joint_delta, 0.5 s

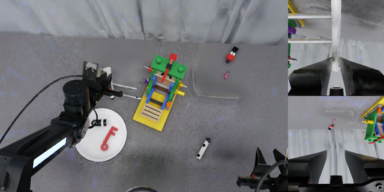R joints -6 35 35 -34 0 0, 249 -279 277, 80 -9 -59, 11 99 -1, 37. L joints -11 123 60 35 10 -6, 519 116 115, 80 -34 -49, 29 94 -18, 14. Camera 235 0 768, 31 -1 -95, -2 -100 0

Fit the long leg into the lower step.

R500500500500500500501 L476526437665504606486
